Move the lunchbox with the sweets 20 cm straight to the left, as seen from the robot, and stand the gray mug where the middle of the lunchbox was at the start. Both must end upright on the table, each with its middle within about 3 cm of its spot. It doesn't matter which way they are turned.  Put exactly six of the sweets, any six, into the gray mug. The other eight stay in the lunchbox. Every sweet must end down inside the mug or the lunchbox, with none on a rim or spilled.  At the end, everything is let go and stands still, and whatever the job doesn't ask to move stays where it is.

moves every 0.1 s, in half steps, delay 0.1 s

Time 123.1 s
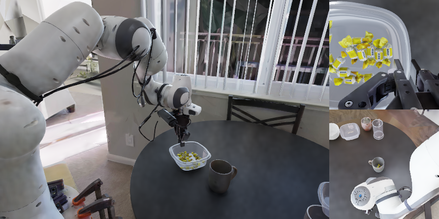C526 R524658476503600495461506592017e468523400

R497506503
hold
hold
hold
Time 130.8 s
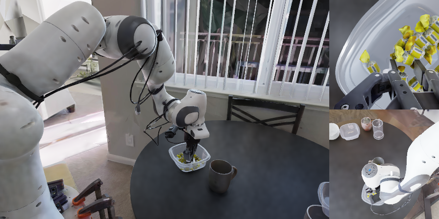C526 R533668454497600499543502590031e472522397

R515498499
R517494500
R517494500
R517494500
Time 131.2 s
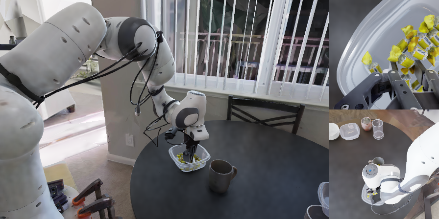C526 R532669453497600499543502590031e472523397

R517494500
R517494500502500495470
R515496499500500496470
R508496499500500496473
R506496500500498496483
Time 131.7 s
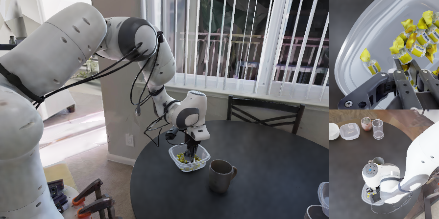C526 R534669453498600500544501590015e472523397

R504498500499498498489
R504498499499500498489
R504498499499500498489
R504496499
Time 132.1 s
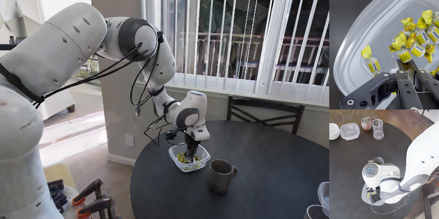C526 R534669453499600500543501590012e472523397

R504496499
R504496499
R504496499
R504496499
R504496499
R502496499
R502498499
hold
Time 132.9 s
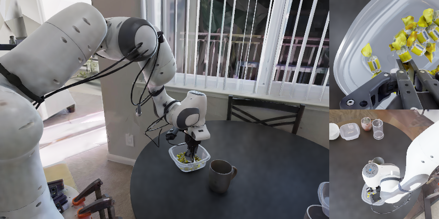C526 R534669453499600499542501591012e473523397

hold
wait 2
R497490503
R493482503
R485468506
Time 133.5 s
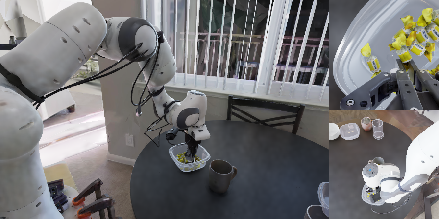C526 R534668453499600500543501590012e472523397

R476456509
R467440508
R459428505
R462440495
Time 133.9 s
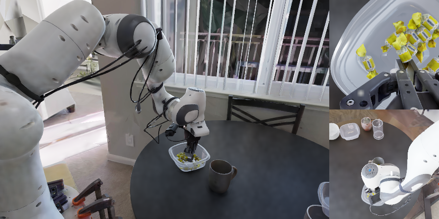C526 R534664457500600501543499590012e471520396

R469456486
R474474478494500502490
R480486476494500502490
R482490475494500502490
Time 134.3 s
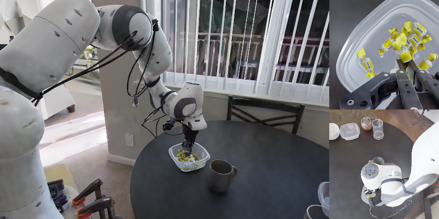C526 R532659459501600502543498590012e469516396

R483490479
R487488482
R487488482
R487488483
R487488483
R487488483
R487488483
R487488483
R489488483
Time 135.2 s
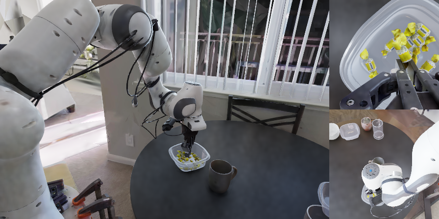C526 R531659457500600501543499590012e469516396

R491490486
R493492492
R496496495
R499498496
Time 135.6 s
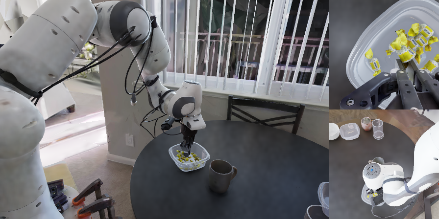C526 R530658456500600501543500590012e468514395

R499500496
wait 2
R501502497498484501490
R505504496498468501490
R507506495498454501490
R507508497501448502490
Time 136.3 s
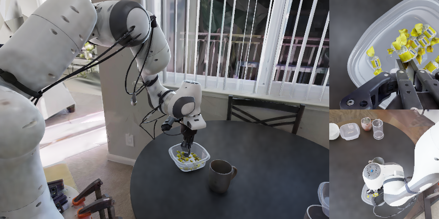C526 R530658455501600499536501593012e468514395

R508510499501446504490
R511512500502444506490
R511512500501444504490
R512514504503444503490
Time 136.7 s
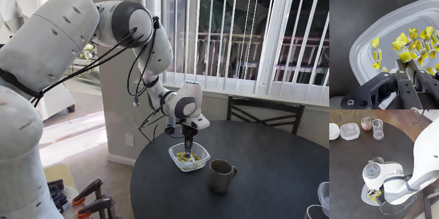C526 R530658454501600498510502599012e470514394

R513516506503444503490
R514518508503444503490
R514520508503444503490
R514522508503444503490
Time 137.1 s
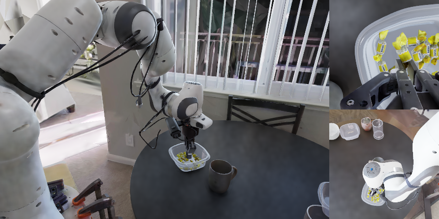C526 R531658453501600498483502598012e473514391

R514524510503444503490
R515526511503442503490
R516532513503456503490
R516536515503470503490
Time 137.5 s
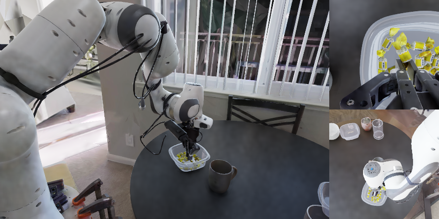C526 R532660452501600498457503590012e475515390

R515538518505480502490
R514538520505484502490
R516538520505486502490
R517538521505488502490
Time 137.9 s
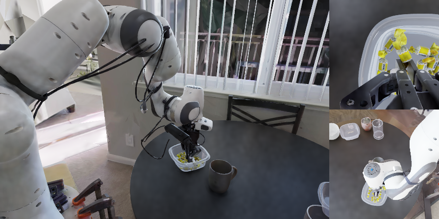C526 R531663451500600497448503585012e477517389

R519538521507488502490
R518532519506492500490
R518524519506494500490
R519520521506496500490
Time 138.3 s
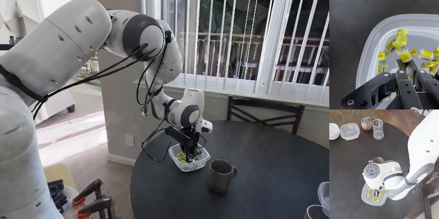C526 R531666451499600497445502584012e478519390

R517516521506496500490
R517516521506496500490
R516516520506496500490
R516518520506496500490
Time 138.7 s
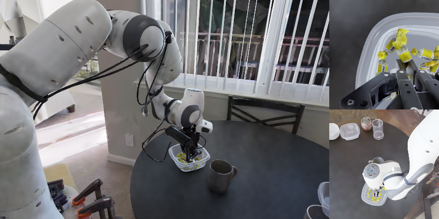C526 R532666452500600497445502584012e478519390

R516518520506496500490
R516518520506496500490
R516518520506496500490
R515518518506496500490
R513516517506496500490
R511512511
R508508510
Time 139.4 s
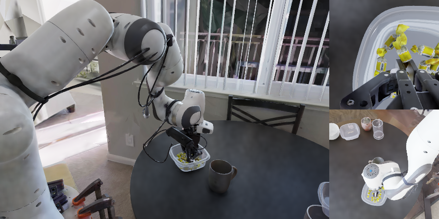C526 R533667453500600498444501583012e478521390

R505504509
R505504509
R505504507
R505504507
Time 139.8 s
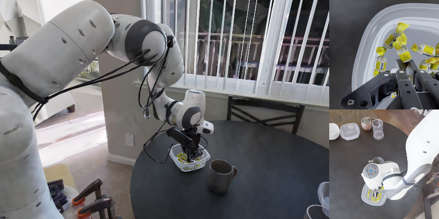C526 R533667453500600499444501583011e479522390

R504504505
R504504505
R504504505
R504504505
R504504505
R502504506
R501504504
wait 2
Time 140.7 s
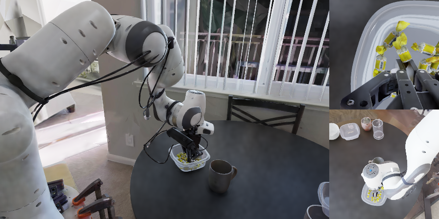C526 R534668454500600500443500582011e479522390

hold
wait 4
R500500500500500500514
R500500500500500500512
R497500497500492500512
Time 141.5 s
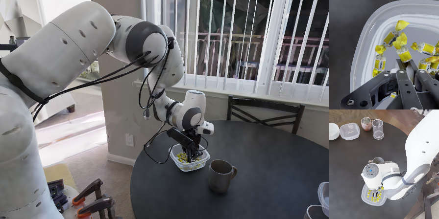C526 R534668454500600500443500582016e479522390

R492502495500484500500
R488502490500480500500
R484502487498478501500
R478500483498478501500
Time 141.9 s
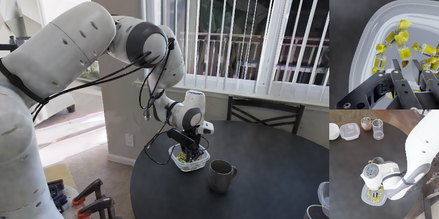C526 R533668454500600500437500578024e480522389

R475500480499478503500
R475498480501482502500
R480496482500488500500
R483494483500494500500
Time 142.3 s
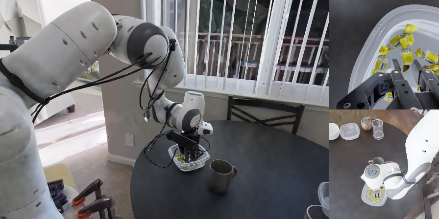C526 R532669453500600500430500571024e480522388

R483494483
R483494483
R483494483
R483494483
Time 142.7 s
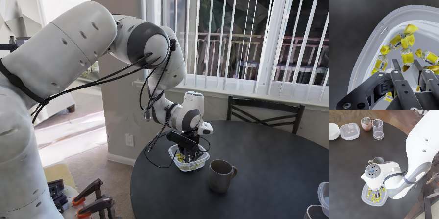C526 R532669453500600501429499570024e481522388

R483494483
R486494486
R495494491
R499494496
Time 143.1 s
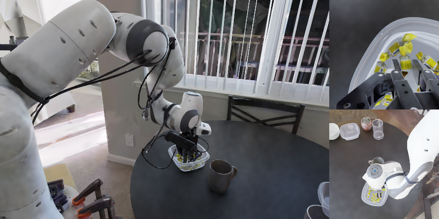C526 R530669452499600500428499570024e480521388

R501494497
R504494499
R504494499
R504494499
R504494499
R504494499
R504494499
R504494500
R503494501
R503496501
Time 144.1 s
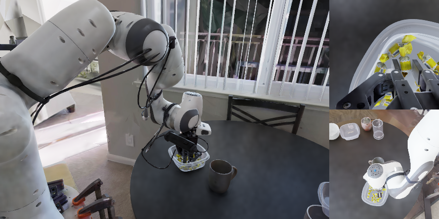C526 R530668451499600500428499570024e480520388

hold
hold
hold
R500500500498500501477
R500500500498500501477
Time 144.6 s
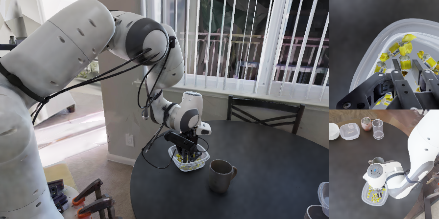C526 R530668451499600500428499570022e480520387

R500500500498500501480
R500500500498500501485
R500500500498500501485
R500500500498500501485
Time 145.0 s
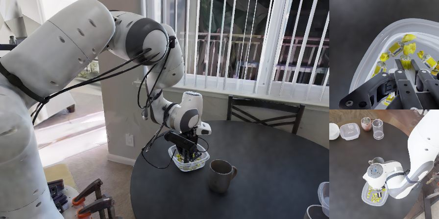C526 R530668451499600500428500570015e480519387

R500460500
R501418502
R500374500500512500490
R497346497500524500490
R502338478501538502490
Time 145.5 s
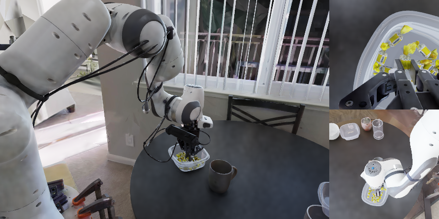C526 R532658452501600500429501571015e478514385

R507342463501546504490
R521382443501544504490
R533422430501540504490
R540456425501538504490
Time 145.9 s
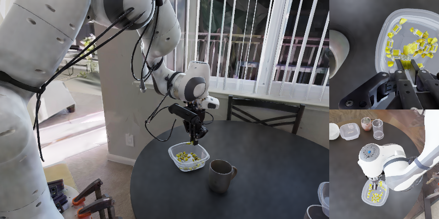C526 R536635448501600499444502583015e472500379

R529482446501528504490
R530494450501522504490
R537500450503518503490
R544500442503518503490
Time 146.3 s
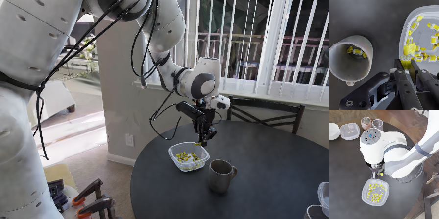C526 R543631437501600498454502589015e472496374

R538500453503514503490
R542500452503510503490
R546502453504504505490
R552504446504502505490
